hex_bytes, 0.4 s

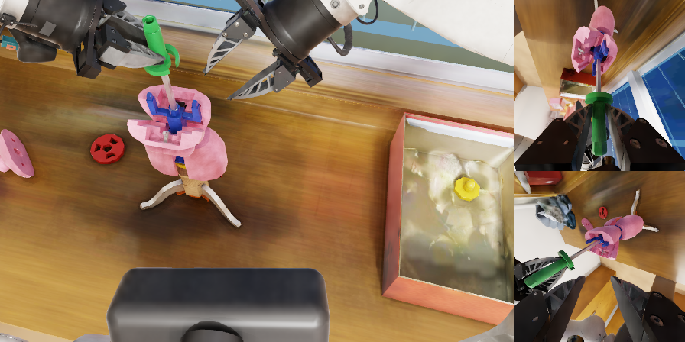R -45 463 389, -76 63 -19, 65 68 -35, 45. L -130 443 422, 70 69 19, -22 -4 97, 19. Camera 854, -1 87 49, 100 1 0

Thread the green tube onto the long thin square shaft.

80080080080080080071282D7FD81B800800800FFF
